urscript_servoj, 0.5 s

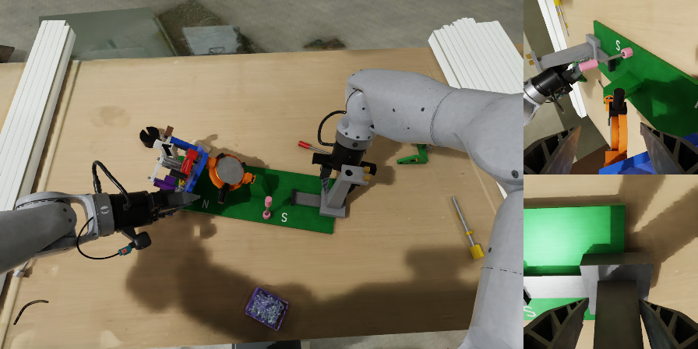R joints -164 67 123 -68 -150 55 -60, 404 -179 55, -40 10 -91, -26 -97 0, 39. L joints -51 -24 91 -114 42 -17 33, 367 149 150, 32 -84 -43, 12 49 -86, 49. Camera 101 15 757, 46 -2 -89, -5 -100 0
servoj([-2.8676, 1.1714, 2.1385, -1.1933, -2.6170, 0.9545, -1.0434]) # right
rq_move(134) # right
servoj([-0.8830, -0.4257, 1.5843, -1.9816, 0.7346, -0.3033, 0.5760]) # left
rq_move(105) # left

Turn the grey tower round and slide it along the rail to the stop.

servoj([-2.8874, 1.1735, 2.1820, -1.1826, -2.6063, 0.9373, -1.0827]) # right
rq_move(136) # right
rq_move(101) # left
